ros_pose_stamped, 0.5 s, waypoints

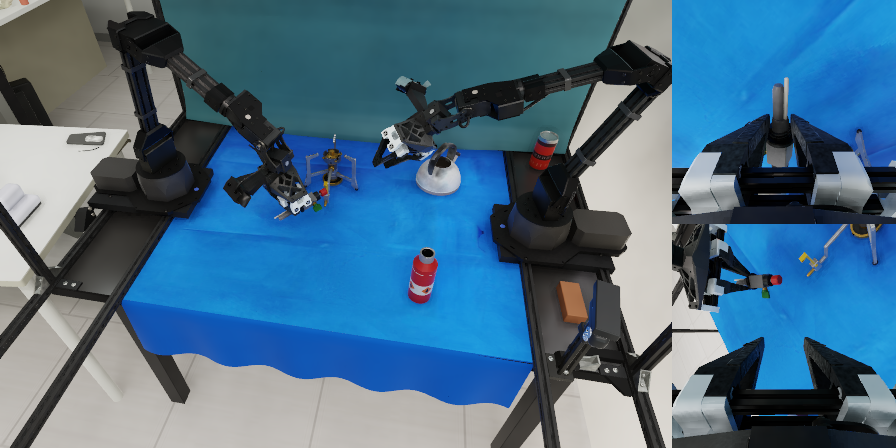R -30 -92 214, -1 71 -70, 68 -51 -52, 41. L -91 106 98, 10 -13 -99, 70 71 -2, 20. Camera -819 -128 792, 70 13 -70, 17 -99 -1
right_pose: {position: {x: -0.0297, y: -0.0923, z: 0.2138}, orientation: {x: -0.858, y: -0.341, z: -0.135, w: 0.360}}
right_gripper: {position: 0.0415}
left_pose: {position: {x: -0.0908, y: 0.1065, z: 0.0981}, orientation: {x: 0.379, y: 0.922, z: -0.040, w: 0.072}}
left_gripper: {position: 0.0202}

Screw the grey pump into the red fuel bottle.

right_pose: {position: {x: -0.0270, y: -0.0870, z: 0.2018}, orientation: {x: -0.860, y: -0.339, z: -0.137, w: 0.357}}
right_gripper: {position: 0.0422}
left_pose: {position: {x: -0.0636, y: 0.0520, z: 0.1192}, orientation: {x: 0.486, y: 0.843, z: -0.090, w: 0.212}}
left_gripper: {position: 0.0000}
